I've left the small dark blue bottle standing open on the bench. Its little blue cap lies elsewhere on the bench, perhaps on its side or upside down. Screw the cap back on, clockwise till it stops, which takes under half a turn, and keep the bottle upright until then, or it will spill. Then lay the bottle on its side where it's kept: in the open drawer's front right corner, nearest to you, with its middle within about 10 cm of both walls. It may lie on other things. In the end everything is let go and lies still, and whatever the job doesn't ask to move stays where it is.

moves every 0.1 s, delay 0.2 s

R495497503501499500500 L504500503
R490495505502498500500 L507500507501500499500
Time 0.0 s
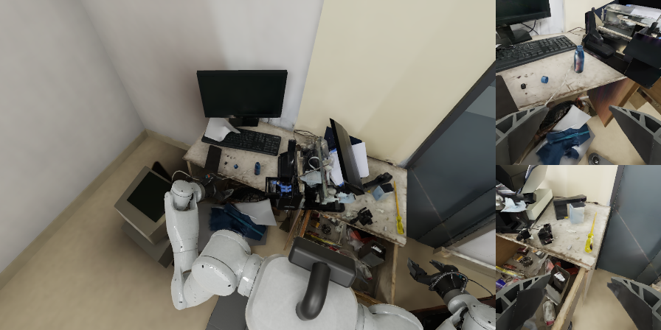C555 R657733303505558581600500494079e590717210 L471735386560559555569497428079e448721277

R488494506502497500500 L509500508502500498500
R488495506502497500500 L509501507502500498492e494497500
R487494506502497500500 L510501507502500498492e492496500
R486494506502497501500e499497494 L508503506501501500495
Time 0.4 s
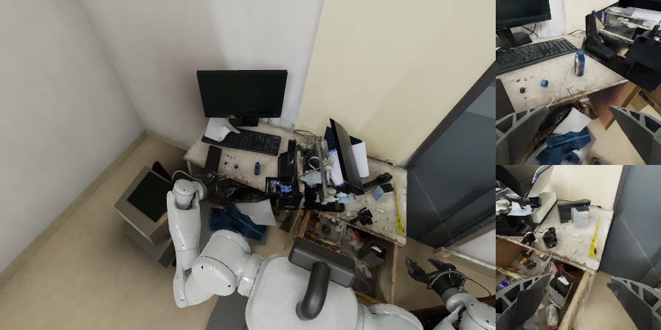C555 R653731305502556583600500497079e590717210 L474734389561556557569497428075e449721278

R487494506502497501500e499497493 L509502507
R488496505501497500500 L509500509501500499500
R487495506502497499500 L510500509502500498500
R487495506502497500500 L510501508
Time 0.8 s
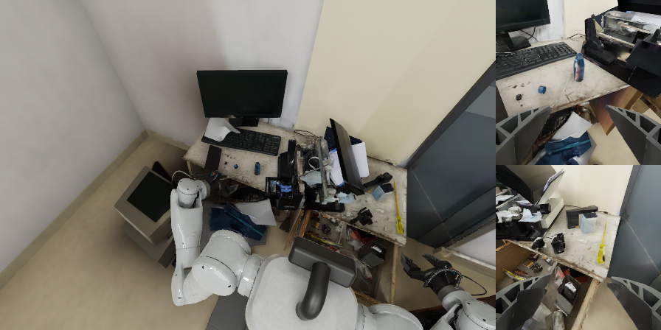C555 R648728308499553585600500501079e589717209 L478735392561555557569498427071e448721279

R491497504 L507501505
R490496504501498500500 L507500506501500499493
R488495505502497500500 L508501507502500498493
R486495506502497501500 L510501508
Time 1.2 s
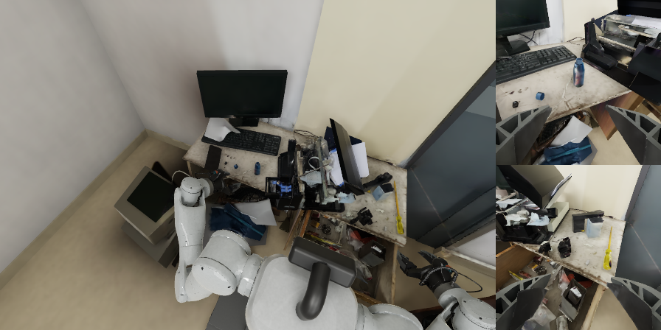C555 R644726310496552586600500505079e588717209 L480735395562553558569498427067e450722282

R486495506502497501500 L510501508501500498500
R486495506502497500500e498498496 L510500508502500498500
R487495506502497500500e498498496 L510501508
R487495505501497500500 L510501508502501498500
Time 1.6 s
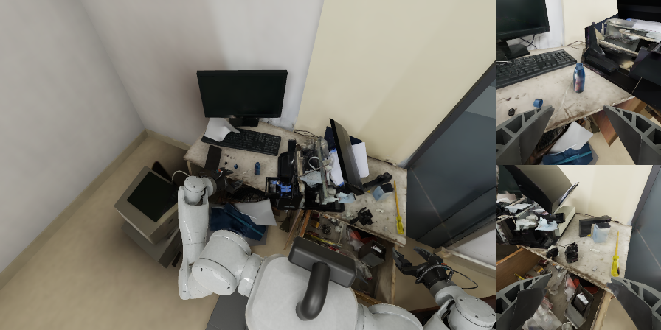C555 R639723312492549587600500508079e587718209 L484735398564549559569499427064e452723284

R487495506502498500500 L509500508
R486495506502498500500 L509501508501500498493
R486495506502497501500 L509500508502500499493
R487495506502497501500 L510501508502500499500
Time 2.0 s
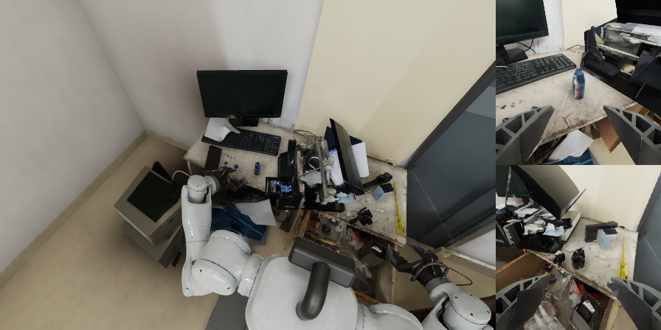C555 R634721314490547588599500512079e586718209 L488735401565547560568499427061e454723286

R487495506502497500500 L510501508501500498500
R486494507502497500500 L510501508501500498500
R486494507502498500500 L510500508502500498500
R487494507502498501500 L510500508
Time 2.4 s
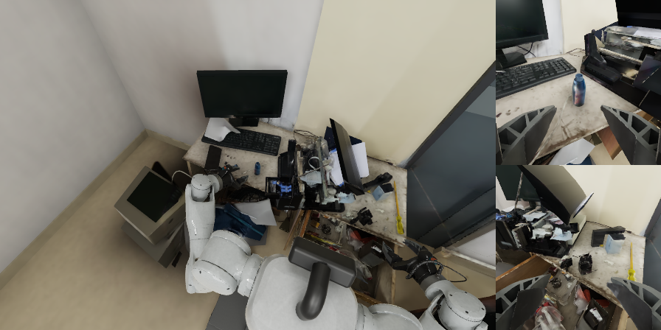C555 R628720317486545588599500516079e585718210 L491736405566544561568499427058e457724288

R488495506502497501500 L509501508501500499500
R487494506502497500500 L509500508502500499494
R487494506502498500500 L510501507502500498494
R488495506502498500500 L509501507
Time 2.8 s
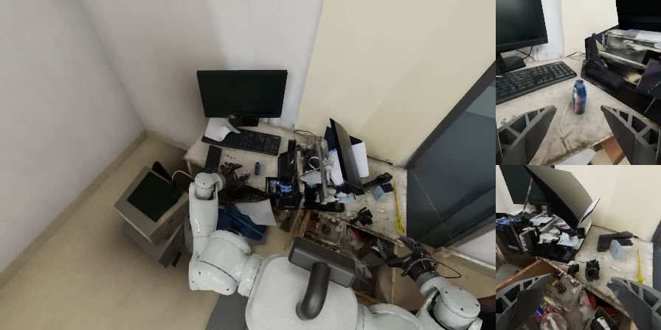C555 R623718319483542589598500519079e584719210 L495736408567541562568500427055e459725290

R489496505 L508500506501501499500
R490496505502498500500 L507500506
R491496505 L506500506501500499500
R492497504501498501500 L506500505
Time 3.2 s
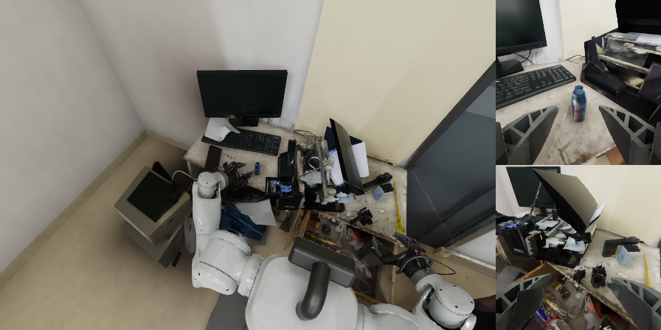C555 R619716321480540589598500522079e583719211 L498736410568539562568500426052e461725292

R493497504 L506500504501500499500
R494497503 L505500504
R494497503501499500500 L505501504
R495497503 L505501503501500499500
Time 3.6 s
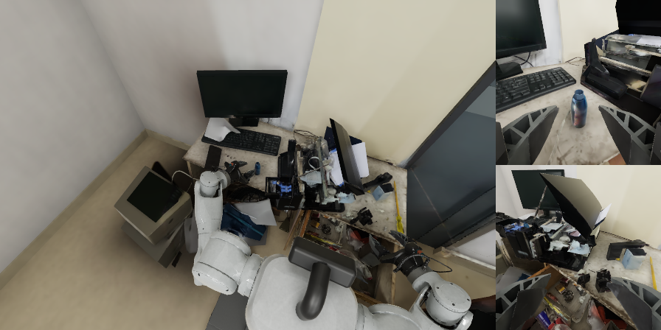C555 R616715322478540589597500523079e582720211 L499736412568538563568500426052e462725293

R495497503501499500500 L504500503
R497498502 L503500502
R497499502 L503500502
R496498502501499500500 L503500502
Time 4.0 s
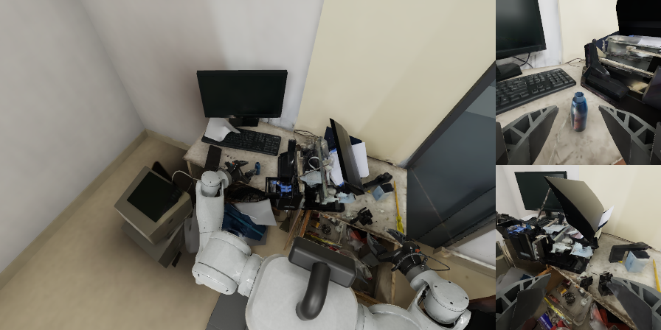C555 R615714323477539589597500524079e582720212 L501736413568537563568500426052e463725294

R495498502 L503500503501500499500
R495498503 L504500503
R495498503501499500500 L504501502
R496498502 L504500503
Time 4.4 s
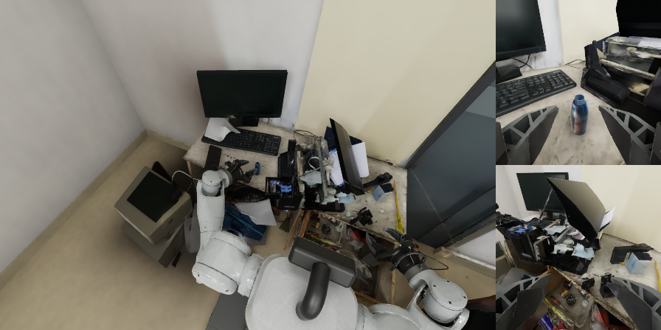C555 R613714324476538589597500525079e582720212 L502736414569536563568500427052e463725295

R496497502501499500500 L504500503
R495497503 L504500503501500499500
R495498503501499500500 L503501502
R497499502 L502501501
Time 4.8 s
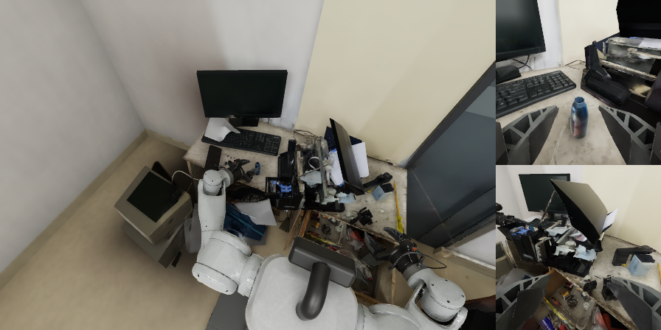C555 R611713324475538589596500527079e581720212 L503736415569535564568500426052e464725296

R499499501
hold
hold
L503502502500500500489
L505503504500500500489
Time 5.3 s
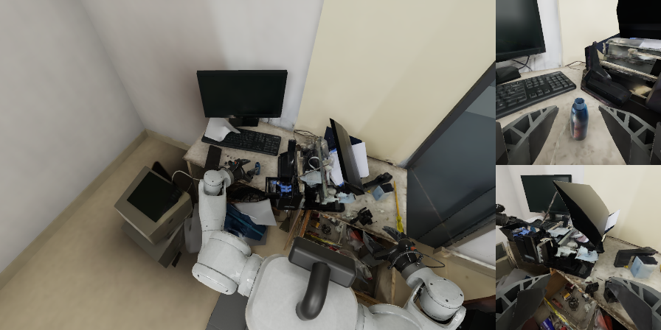C555 R611713325475537589596500527079e581720212 L503736416569534564568500427052e465725296

L505504504500500500495
L504503504
L504503503
L504503503
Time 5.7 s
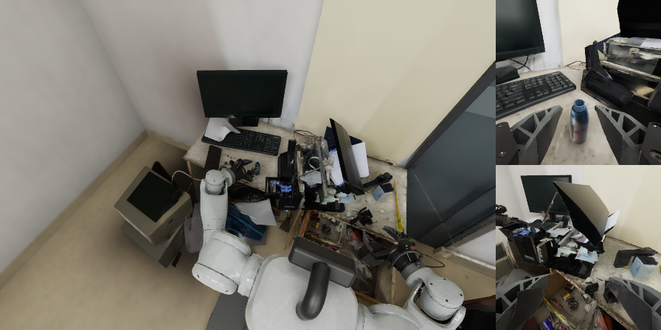C555 R611713325475537589596500527079e581720212 L505737417569534564568500427042e466725297

L504503503
L503502503
L503502502
L503503502
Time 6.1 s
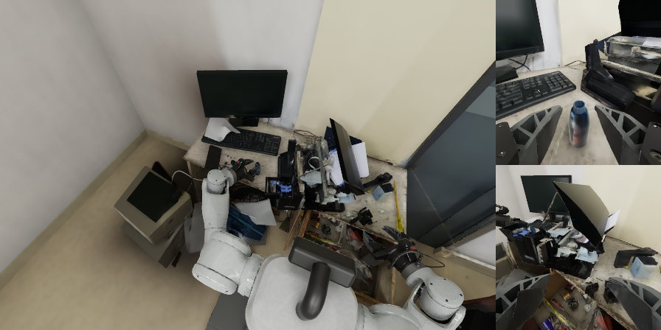C555 R611713325475537589596500527079e581720212 L506738418569534564568500427042e466725298

L503503502500500500491
L503502503500500500491
L503502503
L503502503
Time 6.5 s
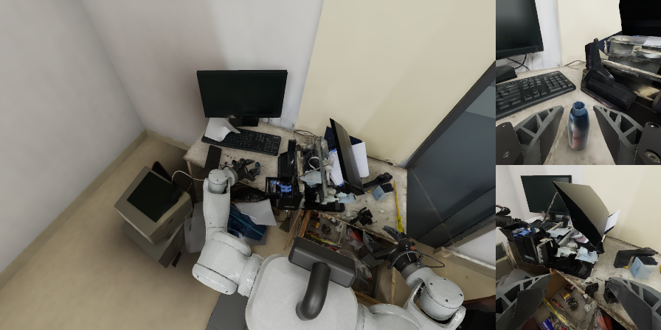C555 R611713325475537589596500527079e581720212 L507739419569534564568500427034e467725299

L503502503
L503502502
L502501501500500500466
L500501500500500500466
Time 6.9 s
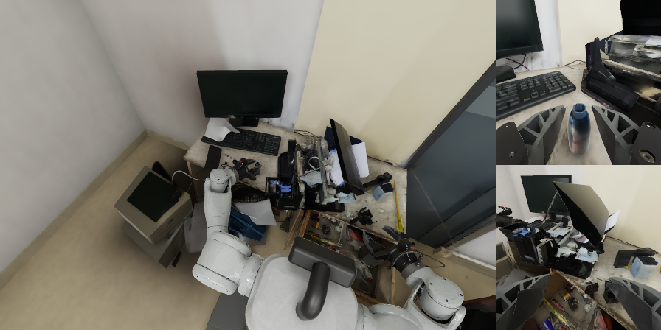C555 R611713325475537589596500527079e581720212 L509740420569534564568500427034e468725300

L500500500500500500481
L500500500500500500484
L500500500500500500484
L500500500500500500484
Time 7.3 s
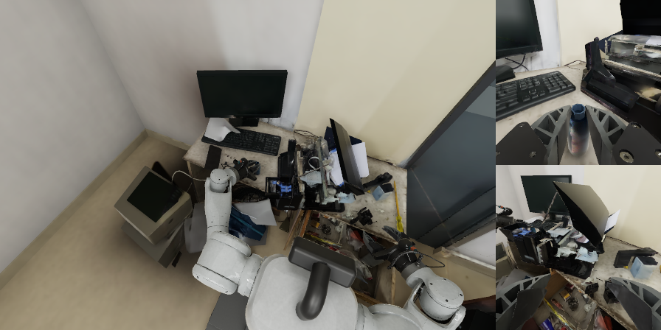C555 R611713325475537589596500527079e581720213 L509740421569534564568500427016e468725300

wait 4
R495498502501499501500 L500497500
R490496505502498501500 L500493500
R487495506502498501500 L500490500
R488496505501498501500 L499491500
R488497505501498501500 L499490501
R488496505502498500500 L499489501
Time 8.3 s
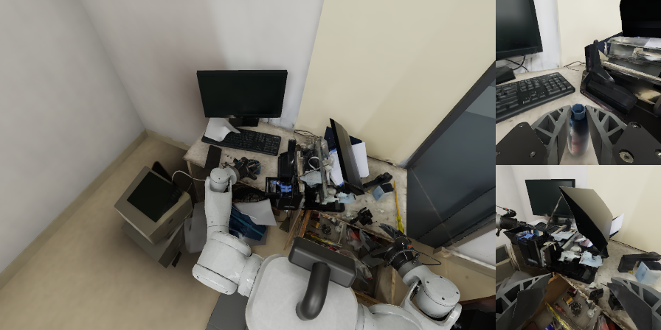C555 R606711327472535590595500530079e580721213 L509738420569534564568500427016e468725300

R487496506502497500500 L499488500
R487496506 L499488500
R487496506501498501500 L498488500
R487496506502497501500 L498488500
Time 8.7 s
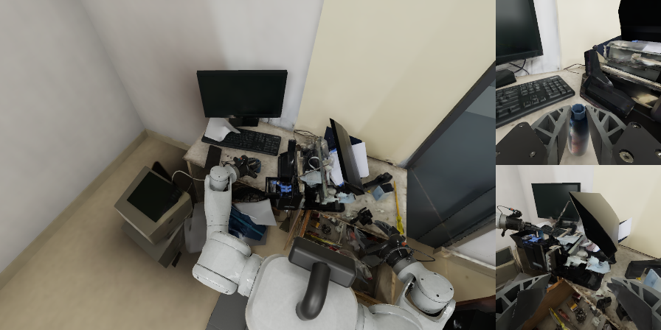C555 R601710329469533589595500532079e579721215 L509734420569534564568499427016e467725301

R487496506502497501500 L499488500
R487496506 L499488501
R487496506501498501500 L499488500501501500490
R487496506502497501500 L499488499
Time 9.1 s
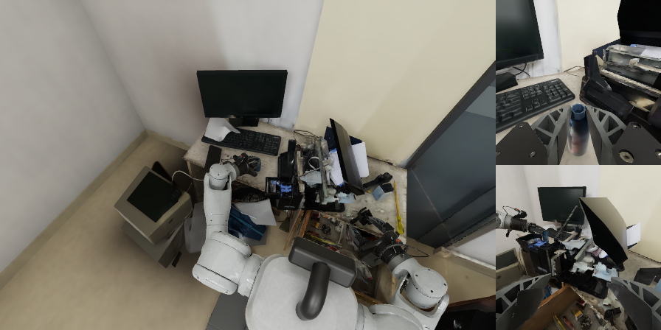C555 R596708332466530589593500536079e579722216 L509730420569534564568500427016e467725301

R487496506 L499488500500501500490
R487496506501498501500 L499487500
R486496506502497501500 L499487500501502500490
R487497506 L500488499
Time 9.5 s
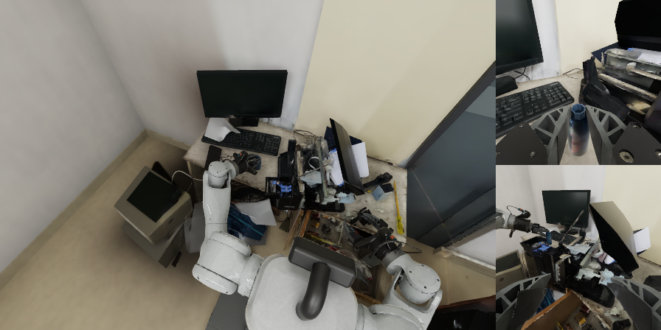C555 R591706334463528589592500539079e578723217 L509726420570535563567500426016e466724302

R487497506501498501500 L499488499
R486496505501497501500 L500487499
R492498503 L499491500500501500490
R492498504501499501500 L499491499
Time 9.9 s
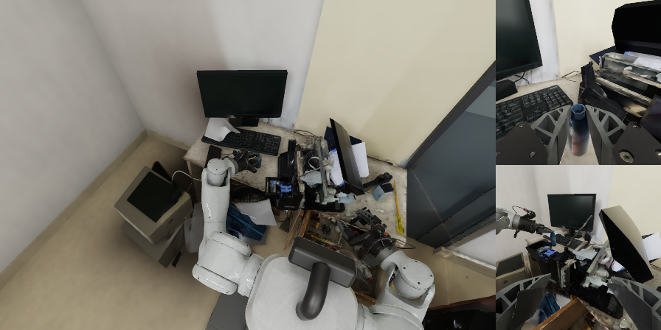C555 R585705337460526588591500542079e577723219 L509721419571534562566500425016e465724304

R490497506 L499490499500502500490
R487496506501498501500 L500488498
R486496506 L499489499501502500490
R487497506501498500500 L500488498500503500490
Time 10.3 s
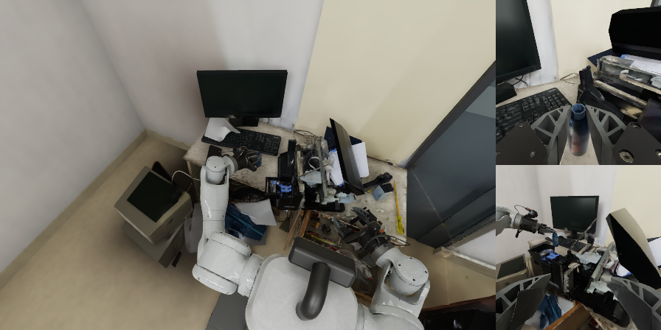C555 R581704339458524587590500543079e577724221 L509718419572535560564500423016e464723305

R486496506 L499488498
R487496506501498501500 L500488498501502500490
R486496506501498501500 L501488498501503500490
R492499504 L500492499
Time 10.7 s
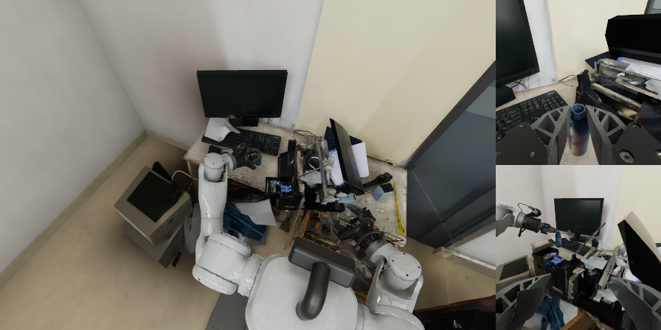C555 R576702341456523587589500546079e576725223 L509714418574534558561500421016e462722307

R492498504500499501500 L500493498500502500490
R490498506500498501500 L501491496
R487497506 L500489497500503500490
R487498506500499500500 L501488496501503500490
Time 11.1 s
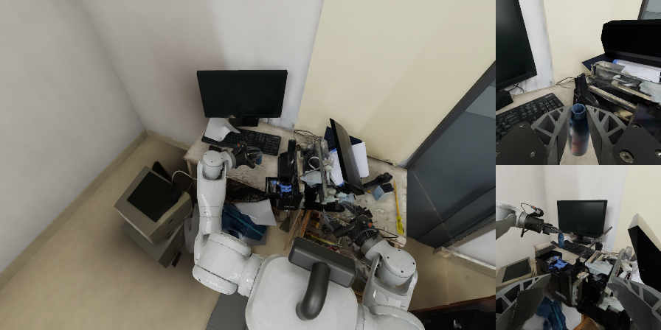C555 R572701343454522586588500547079e576725225 L509711417575535556560500420016e461721309

R486497506501498500500 L500489497501502500490
R487497507 L501489496500503500490
R488498507500498501500 L500489497500503500490
R487498506 L501489496500503500490
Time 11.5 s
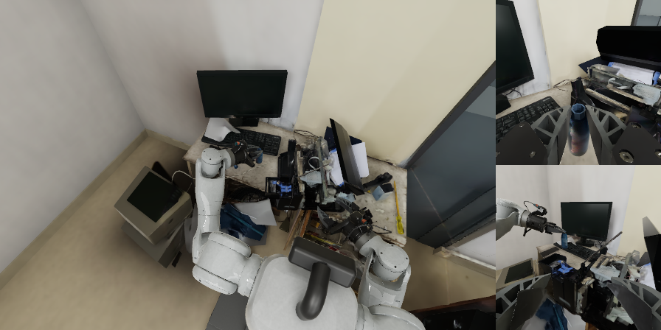C555 R567700346453521585587499549079e576726227 L510707415578534553556500417016e459720310

R492499504 L501494497
R491498504 L501493497501502500490
R489498506500498500500 L501492495500503500490
R487497507 L501490494
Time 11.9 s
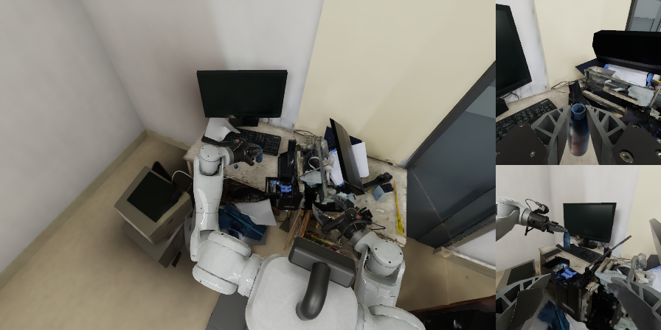C555 R563699348451521585587500550079e575726230 L510704414579534550554500416016e457719312

R488499507 L501490494501503500490
R487498507500498500500 L501490494501504500490e488494502
R486498507 L500490495e486493503
R487498507499498500500 L500493494500502501490
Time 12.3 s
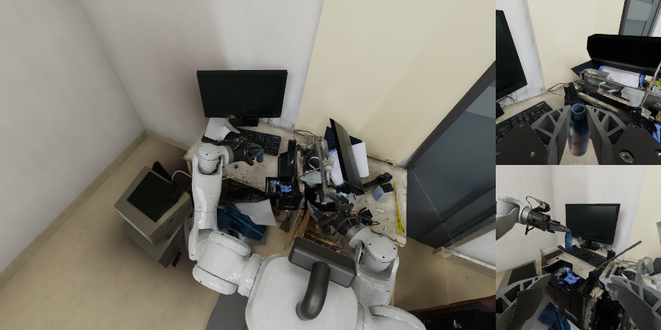C555 R557698351449521584585499552079e575727233 L511699412582533547550500413016e455717312

R487498507 L501492493500504501490
R493499505 L501495496
R492500504500498501500 L501495496
R489500506 L502494493500502500490
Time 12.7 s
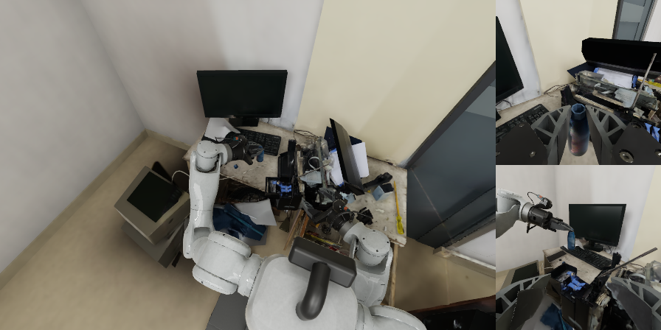C555 R553697353448521583584500554079e575727237 L511697410583534544547501412016e451715313

R487499508 L501492491500504500490e487493500
R487498508500498500500 L500493492500503500490e484492500
R487499507 L500496493500502501490
R488499507499498500500e493500512 L502495492500503501490
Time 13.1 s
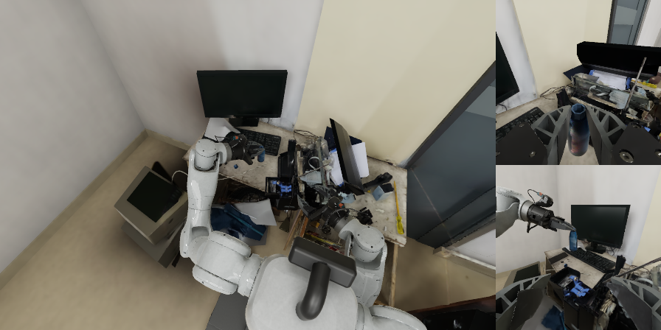C555 R548696356446520581583500555079e574727240 L511694407585534541544500410016e449714314

R487499507e492500513 L501493492500503500490
R487497508500498501500 L501493492500503500490
R492500505 L500495495e488493500
R493500506500499500500 L500495494500502500490e487492499
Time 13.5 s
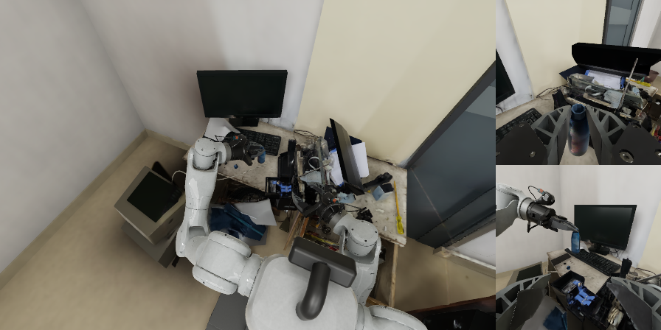C555 R543695359444521580582500558079e572727244 L512692404586534538540500408016e446712313

R490500507500498500500 L501498491500503501490
R487499508 L502496490500503501490
R488500509499498500500 L501495490500503500490
R487499508 L501494491
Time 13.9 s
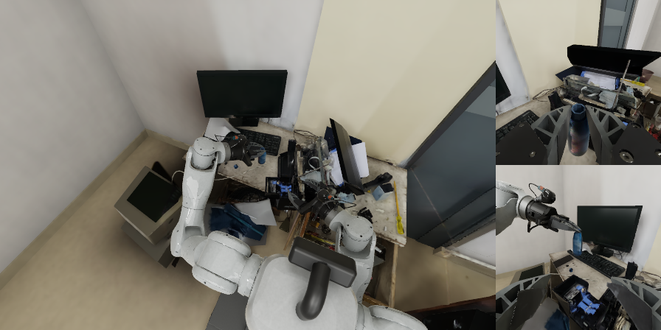C555 R539695362442520579581500559079e571727248 L513690401587534535537500407016e442710313

R488499508500498500500e490499511 L501495491500502500490e488492497
R487499508e489498511 L501494490500503500490e485490498
R487499509500498501500 L500497491500503502490
R492500505 L501498494
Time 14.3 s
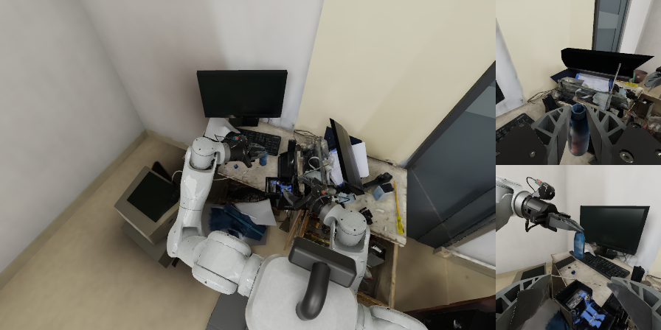C555 R534694365440520578579500561079e569727252 L513687397589534532534500406016e440709312

R494501506499498500500 L501498494500502500490
R491501508 L501497491
R488500509500498500500e492497511 L501496490500502500490e490494496
R489500509500498500500 L501496491500503500490e489492497
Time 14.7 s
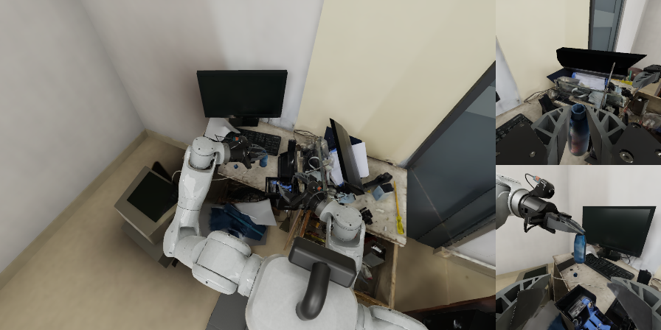C555 R531694368439521576578500563079e567726256 L513687394589534530532500405016e437707312

R490500508499498500500 L500499493
R491501507499498500500 L501498492500502500490
R492501506 L501497493
R493501506500498500500 L500497494500502500490
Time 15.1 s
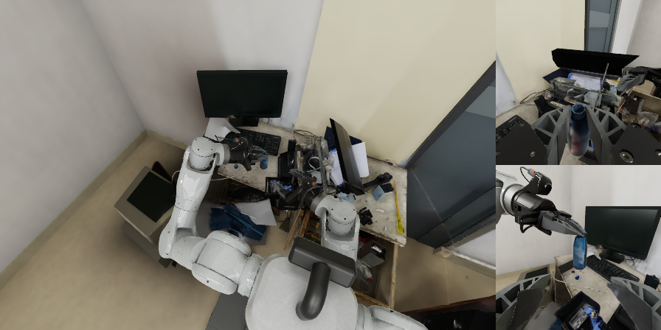C555 R527694371437521575576500565079e565725259 L514685391590534527528500404016e435706310

R493500505 L500497494e491493497
R494500504 L500498495e490492497
R494501504500499500500 L500500496501501501490
R497501503 L500499497
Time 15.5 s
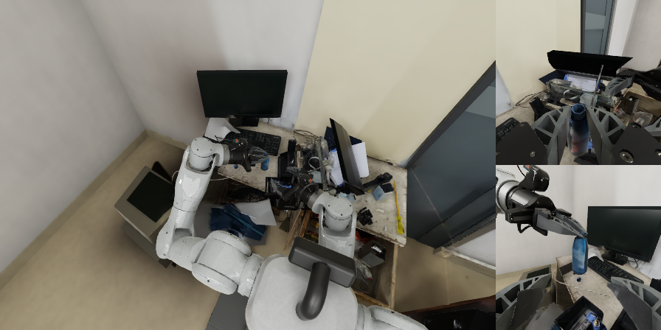C555 R524693373436521574575500566079e565725262 L514684389591534525527499404016e433705310

R497501503 L500498497
R497501504499499500500 L500498497
R496502504 L500498497
R496501503 L500499496500501500490e493494498
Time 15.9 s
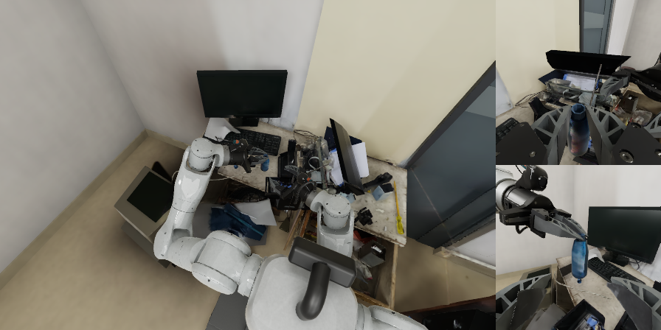C555 R523694375435521573575500567079e564724263 L515684388591534525526500403016e432704309

R496501503500499501500 L500499496e492493498
R497501503 L499500498
R497502503499499500500 L500498498
R497501504 L500498497500501500490
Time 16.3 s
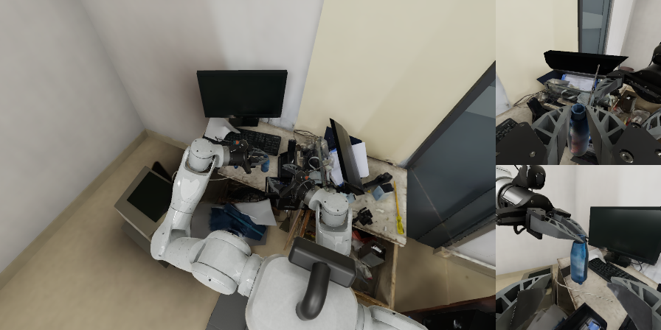C555 R521694376434520572574500567079e564724265 L515684386591534524525500403016e431703308

R496501503 L500498497
R496501503500499500500 L500499497
R496501503 L500499497e493493498
R497501502 L500499497e492492499
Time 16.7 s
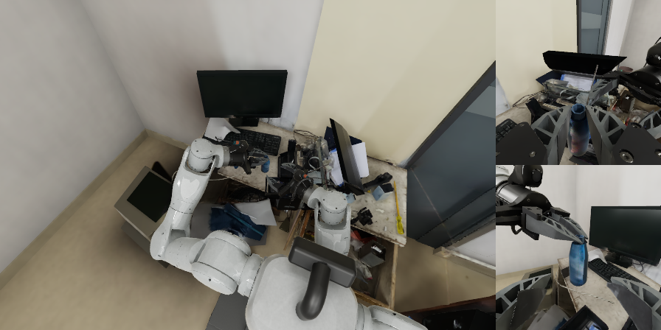C555 R520694377433521572573500568079e564723266 L515684385591534523524500403016e430702308

R499501501e506500502
Re507500502
R501504500
R500503500
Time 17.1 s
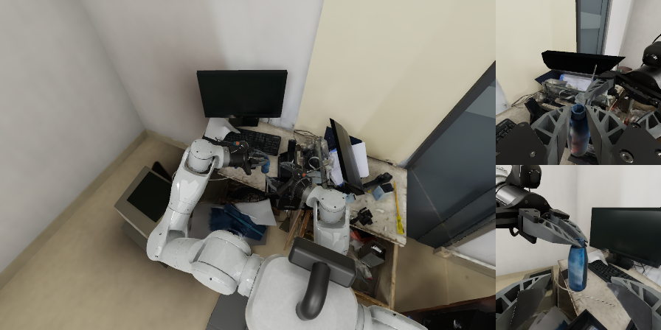C555 R519693378433520572573500568079e564723267 L515684385591534523524500403016e428701307

R500503500
hold
hold
hold
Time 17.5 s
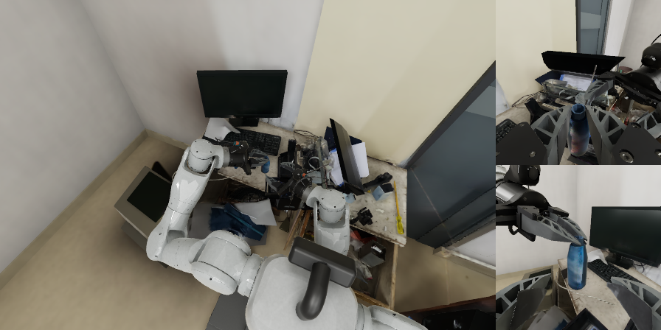C555 R519694378433521571573500568079e565723267 L515683385591534523524500403016e428701307

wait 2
R500500500500499500489 L504498497
R500500500500499500489 L508497494
R501499501500500500494 L509497492
L509498492
L508498493e496495500
L507498493e494493499
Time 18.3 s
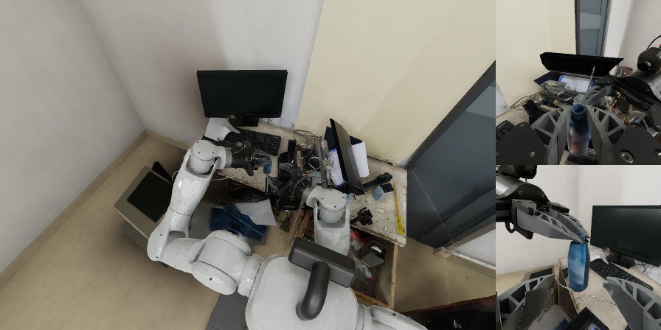C555 R519694378433521571573500569068e565723267 L518682382591534523525500403016e428701307

L506501494
L505500495
L505499495
L505499496
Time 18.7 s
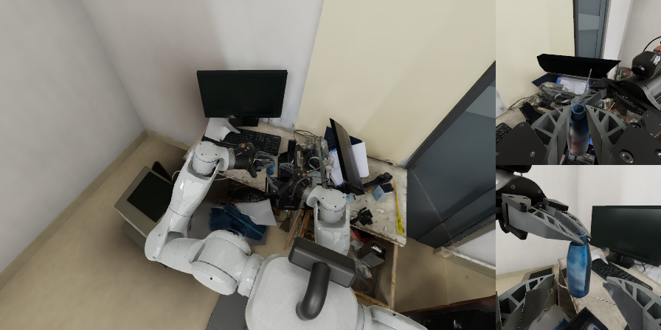C555 R520694378433521571573500569068e566723267 L520681380591534523524501403016e427700307

L505499496e494493500
L504500496e492491500
R500500500500500500483e506500500 L503502496
R500500500500500500483e506500500 L503500497
